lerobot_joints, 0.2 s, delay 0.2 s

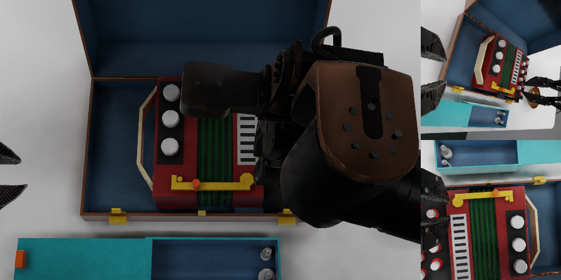R joints -56 -27 71 -111 26 78 85, 418 -47 113, 2 19 -98, 100 -4 1, 19. L joints -88 90 -109 -116 48 9 -39, 380 248 154, 24 -70 -68, -95 -32 0, 29. Camera 159 0 861, 36 2 -93, 3 -100 -1
{"right_j1.pos": -56.5, "right_j2.pos": -27.0, "right_j3.pos": 71.3, "right_j4.pos": -111.4, "right_j5.pos": 25.5, "right_j6.pos": 78.1, "right_j7.pos": 84.5, "right_grip.pos": 20, "left_j1.pos": -87.6, "left_j2.pos": 90.0, "left_j3.pos": -109.4, "left_j4.pos": -115.9, "left_j5.pos": 48.0, "left_j6.pos": 8.9, "left_j7.pos": -39.1, "left_grip.pos": 31}

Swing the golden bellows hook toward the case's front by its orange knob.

{"right_j1.pos": -50.8, "right_j2.pos": -23.8, "right_j3.pos": 65.9, "right_j4.pos": -114.2, "right_j5.pos": 25.1, "right_j6.pos": 79.5, "right_j7.pos": 80.8, "right_grip.pos": 20, "left_j1.pos": -87.6, "left_j2.pos": 90.0, "left_j3.pos": -109.4, "left_j4.pos": -115.9, "left_j5.pos": 48.0, "left_j6.pos": 8.9, "left_j7.pos": -39.1, "left_grip.pos": 31}
